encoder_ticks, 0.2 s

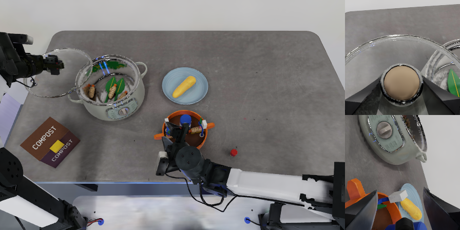R joints 66 85 36 27 34 -50, 258 19 146, 81 47 -35, 50 -26 83, 54. L joints 19 101 90 -31 21 16, 491 402 213, 75 -12 -65, -14 -99 3, 45. Camera -3 3 739, 47 0 -88, -2 -100 0
2799,3013,2462,2353,2430,1481,54,2264,3198,3074,1697,2291,2232,45

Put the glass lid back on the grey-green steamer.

2811,3135,2515,2469,2461,1373,54,2217,3161,3046,1738,2288,2223,0
